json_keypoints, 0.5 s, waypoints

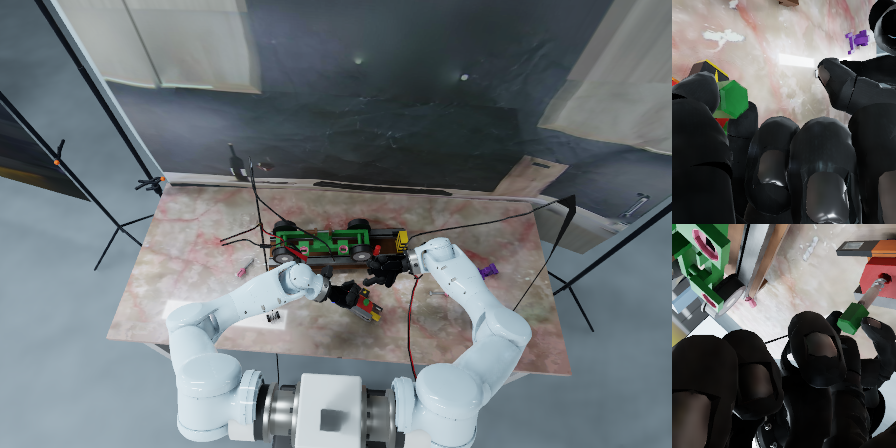R 420 -118 137, -2 32 -95, 5 -95 -32, 28, tips -31 -123 201, -7 -160 190, -6 -127 125, 12 -123 117, 18 -112 91. L 403 -57 98, 57 -28 -77, -50 -86 -6, 17, tips -3 133 208, 10 148 195, 4 121 123, 13 120 110, 29 119 94. Camera -91 -23 1274, 54 3 -84, 5 -100 0
{"right": {"points": [422.5, -156.1, 250.5, 418.3, -95.4, 144.3, 420.9, -141.1, 129.0], "thumb": [-31.5, -123.2, 201.4], "index": [-6.9, -160.0, 189.7], "middle": [-6.5, -127.1, 124.6], "ring": [12.3, -123.0, 116.7], "little": [18.3, -112.1, 91.3]}, "left": {"points": [333.9, -23.9, 190.1, 393.5, -73.1, 96.4, 412.0, -41.1, 98.7], "thumb": [-3.4, 132.7, 207.6], "index": [10.2, 147.6, 194.6], "middle": [4.2, 120.8, 123.3], "ring": [12.6, 119.8, 109.9], "little": [28.6, 118.6, 94.4]}}

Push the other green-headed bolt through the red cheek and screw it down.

{"right": {"points": [422.4, -155.8, 250.5, 418.2, -93.8, 144.7, 420.9, -142.2, 128.6], "thumb": [-31.4, -123.2, 201.4], "index": [-6.8, -159.9, 189.7], "middle": [-6.6, -127.1, 124.5]}, "left": {"points": [333.2, -24.3, 178.2, 396.9, -66.2, 85.0, 406.9, -48.9, 86.1], "thumb": [-3.6, 132.8, 207.6], "little": [28.4, 118.7, 94.2]}}
